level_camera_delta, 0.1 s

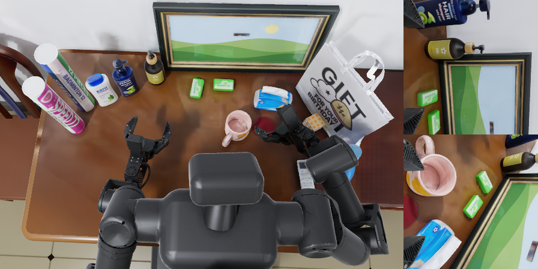R 232 1186 426, -43 69 58, 77 -5 64, 96. L -169 1167 423, 19 27 94, 98 -3 -19, 108. Camera 1352, 0 96 29, 100 0 0

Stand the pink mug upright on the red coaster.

R481496522487474484474
